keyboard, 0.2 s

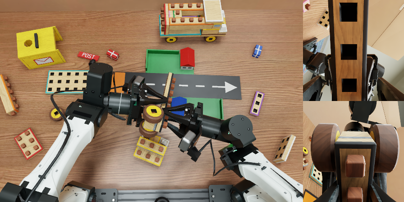R 40 651 194, -97 -9 24, 19 -88 44, 31. L 30 661 219, 98 19 -4, 19 -89 42, 62. Camera 908, 1 94 34, 100 -1 0

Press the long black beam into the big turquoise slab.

R> x13 L> x1
